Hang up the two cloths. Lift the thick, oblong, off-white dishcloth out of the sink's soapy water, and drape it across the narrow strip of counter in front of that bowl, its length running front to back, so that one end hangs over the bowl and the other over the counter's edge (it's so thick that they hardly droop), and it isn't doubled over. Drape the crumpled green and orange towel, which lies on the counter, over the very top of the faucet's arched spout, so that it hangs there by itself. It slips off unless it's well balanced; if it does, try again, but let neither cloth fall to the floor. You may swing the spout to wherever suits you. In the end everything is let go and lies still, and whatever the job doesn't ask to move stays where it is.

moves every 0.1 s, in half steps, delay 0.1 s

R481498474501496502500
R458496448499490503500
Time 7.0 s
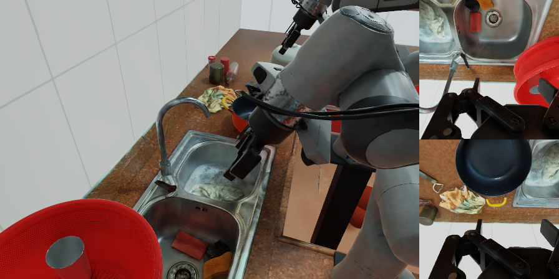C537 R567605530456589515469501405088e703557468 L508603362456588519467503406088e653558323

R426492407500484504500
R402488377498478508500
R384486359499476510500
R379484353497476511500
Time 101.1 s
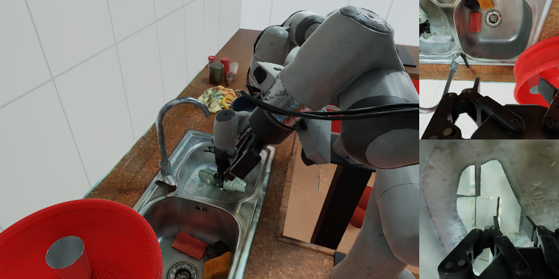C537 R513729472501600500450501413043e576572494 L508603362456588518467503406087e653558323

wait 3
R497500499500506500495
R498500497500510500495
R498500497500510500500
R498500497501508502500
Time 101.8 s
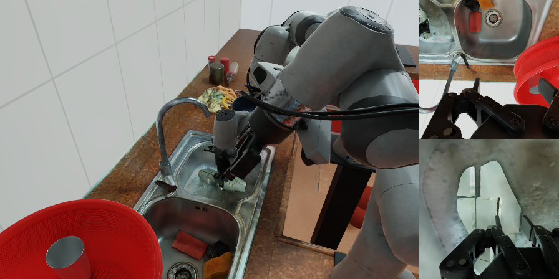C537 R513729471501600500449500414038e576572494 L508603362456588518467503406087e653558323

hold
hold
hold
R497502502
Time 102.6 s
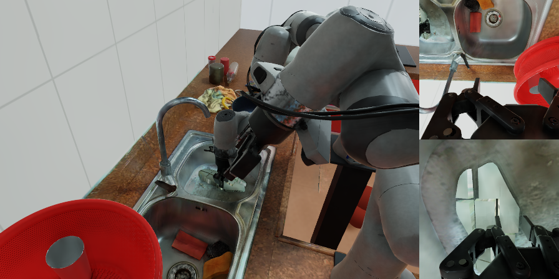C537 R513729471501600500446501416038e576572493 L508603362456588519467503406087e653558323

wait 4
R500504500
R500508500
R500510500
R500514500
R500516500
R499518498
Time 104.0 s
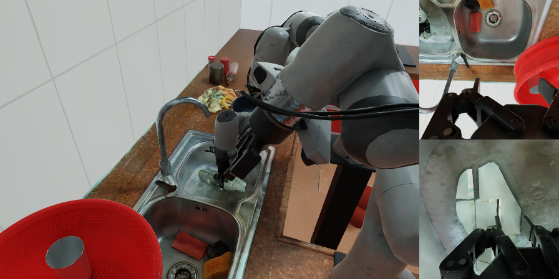C537 R513730471500600500446501416038e576572492 L508603362456588519467503406087e653558323

R495530499
R495534499
R495536499
R495540499
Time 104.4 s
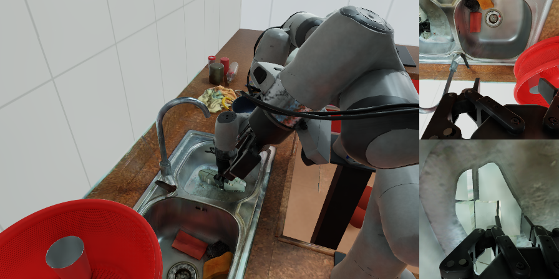C537 R513731471500600500446500416038e576573492 L508603362456588519467503406087e653558323

R495542499
R495546499
R495542499
R500500500
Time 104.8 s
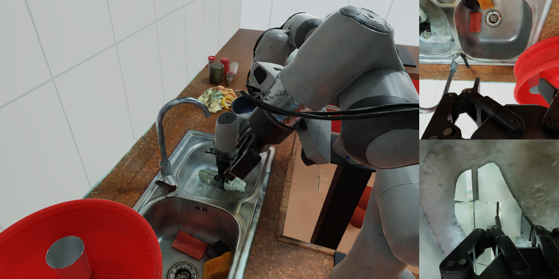C537 R513732471500600500446500416038e575573492 L508603362456588519467503406087e653558323

hold
hold
hold
R503504501
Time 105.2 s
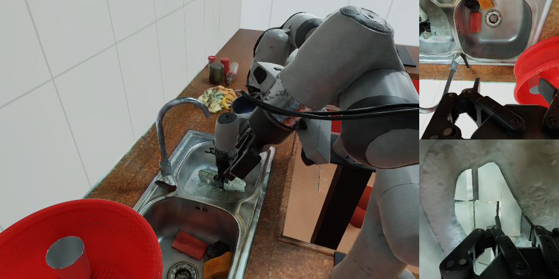C537 R513731471499600501446500416038e576573491 L508603362456588519467503406087e653558323

R503504501
R503494501
R503486501
R503486501
R503486501
R501490495
R499492491
R499492491
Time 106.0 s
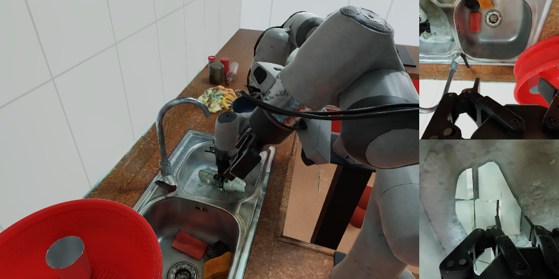C537 R513730471499600501446500416038e576573491 L508603362456588519467503406087e653558323

R500494493
R499494494
R500494496
R500494496
R500494496
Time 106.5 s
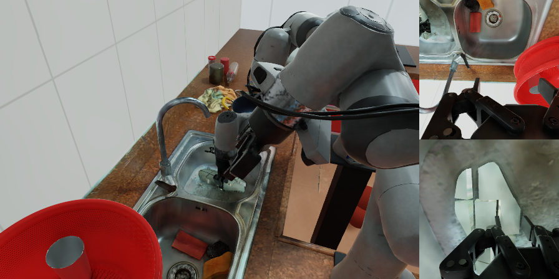C537 R513730471499600500446500416038e576573491 L508603362456588519467503406087e653558323

R500494496
R499496498
R496496500
R495498503
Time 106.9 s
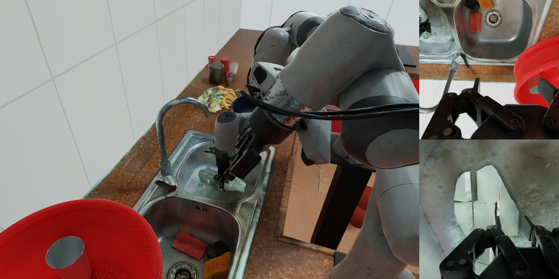C537 R513730470500600500445500416038e576572491 L508603362456588519467503406087e653558323

R497498502
hold
hold
hold
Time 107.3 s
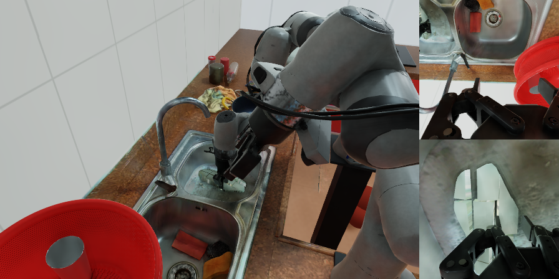C537 R513729470500600500446500416038e576572491 L508603362456588519467503406087e653558323

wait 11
R501504502
R501508502
R501512502
R500516500
R500520500
R500524500
R500528500
R498530501
R496530500
R492530502
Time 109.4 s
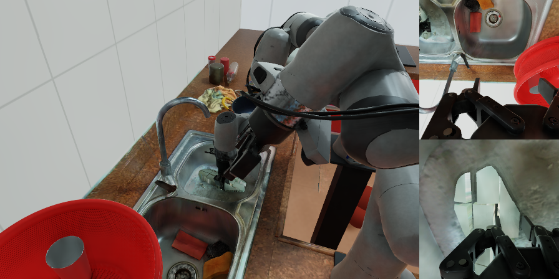C537 R514731470501600500446501416038e576573491 L508603362456588519467503406087e653558323

R489532502
R487532501
R487534501
R486534499
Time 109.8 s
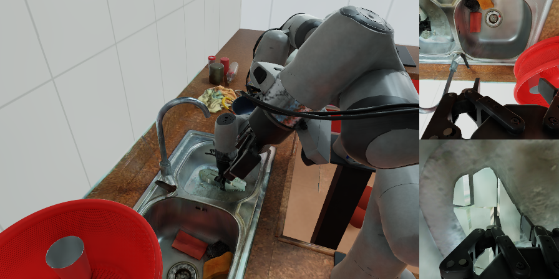C537 R514732470502600500446501416038e575574492 L508603362456588519467503406087e653558323

R486534499
R486534499501498506500
R486534499501498506500
R488534500
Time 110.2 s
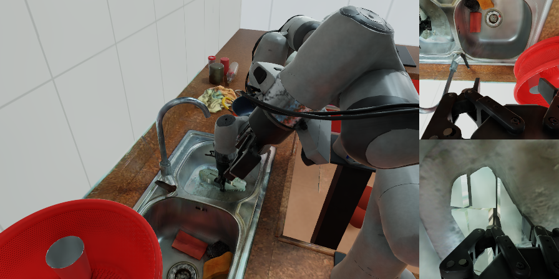C537 R514734470502600500445501416038e574576492 L508603362456588519467503406087e653558323

R487534498
R487534498
R487530498
R487526498
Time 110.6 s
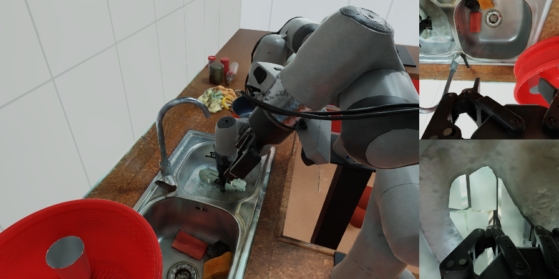C537 R514736470501600500446500416038e574577491 L508603362456588519467503406087e653558323

R486524499
R487520501
R488518500
R493514500
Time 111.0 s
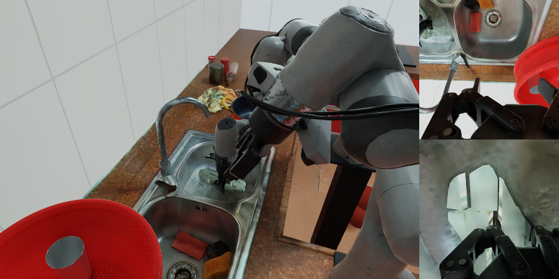C537 R513738470500600500446500416038e573578490 L508603362456588519467503406087e653558323

R496510500
R498506501
R500506500
R500506500
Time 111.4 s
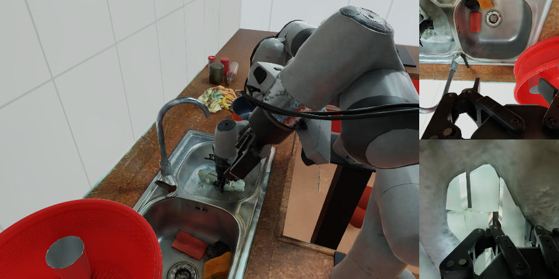C537 R512739470499600501447500415038e572579489 L508603362456588519467503406087e653558323

R500506500
R502506499
R502506499
R502506499500502500462
R502506499500502500462
R502506499500502500466
R502506496499502498470
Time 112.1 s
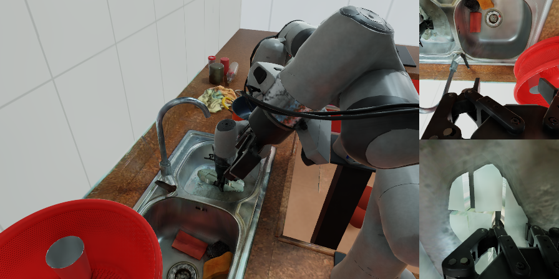C537 R512739471499600501447500415031e572579489 L508603362456588519467503406087e653558323

R502506496499502498470
R503506498499502498470
R503506498
R503506498
R505506497
R505506497
R505506497
R505506497
R505506497
R505506497
R505506497
R505506497
R505506497
R505506497
R505488497
R505470497
R505452497
R505436497
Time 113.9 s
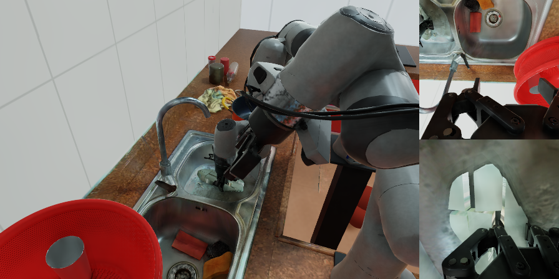C537 R512738471499600501446500416031e573579489 L508603362456588519467503406087e653558323

R510416497
R517402497
R527380498
R532364500
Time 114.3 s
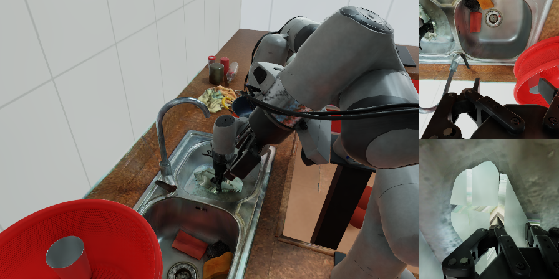C537 R509732470497600500446499416030e575575489 L508603362456588519467503406087e653558323

R538350501
R541344504
R549344504
R555346503
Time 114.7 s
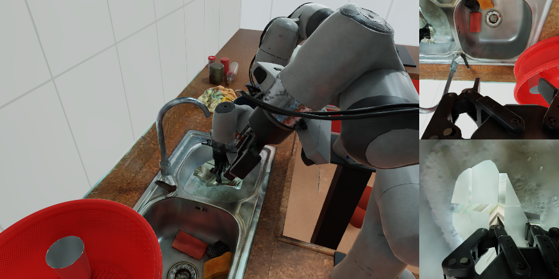C537 R509717468498600500446499416030e582564489 L508603362456588519467503406087e653558323

R565350502501494495490
R572352500501490495490
R581356497501484495490e626398511
R589358495501480495490e635402506
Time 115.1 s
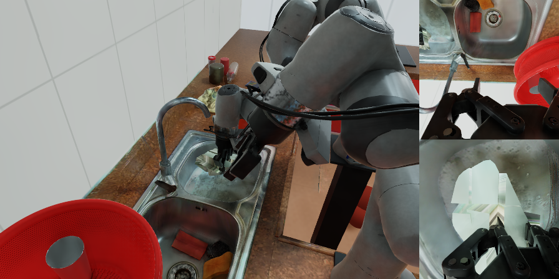C537 R512699466498600499448499415030e593552489 L508603362456588519467503406087e653558323

R595362496502478496490
R598366499502478496490
R598376502503480498490
R594386504505480497490
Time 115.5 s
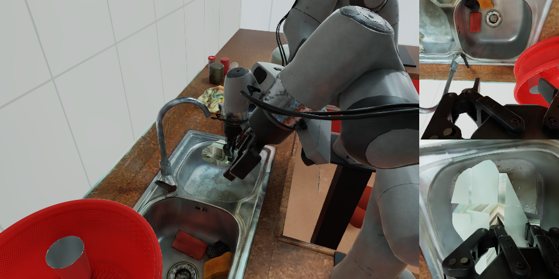C537 R520683462500600497456497410030e606542489 L508603362456588519467503406087e653558323

R574416513506486499490
R558444520506492499490
R542468524506496499490
R535482524505498497490
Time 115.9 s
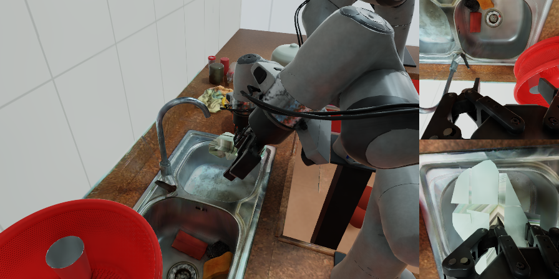C537 R527672460500600498462498408030e618536486 L508603362456588519467503406087e653558323

R528486521
R525484520
R521482516
R516484512
